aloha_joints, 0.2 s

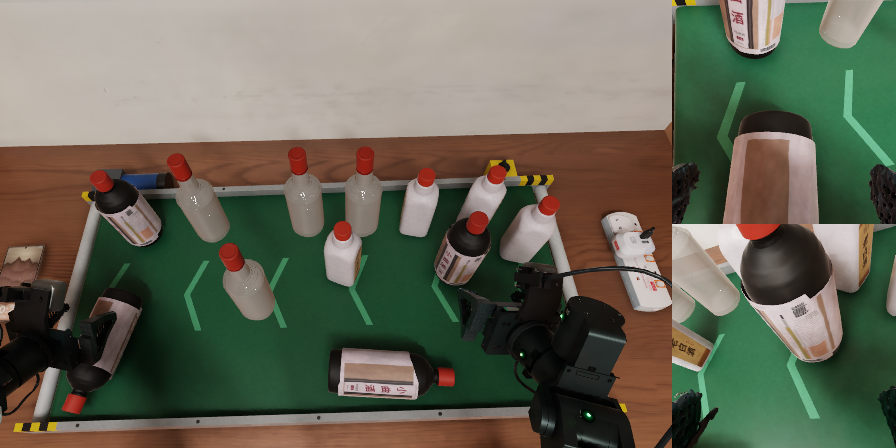R joints -15 53 35 -21 -25 3, 299 -259 191, 79 22 -57, 5 -95 -30, 95. L joints 44 78 47 -30 45 42, 297 380 154, 74 -24 -63, -21 -97 12, 94. Camera 78 -37 843, 48 1 -88, -1 -100 -2
[0.766, 1.364, 0.821, -0.527, 0.777, 0.731, 0.99, -0.262, 0.917, 0.605, -0.363, -0.444, 0.048, 0.99]

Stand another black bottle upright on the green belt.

[0.828, 1.283, 0.869, -0.729, 0.676, 0.905, 1.00, -0.197, 0.900, 0.680, -0.482, -0.306, 0.219, 1.00]
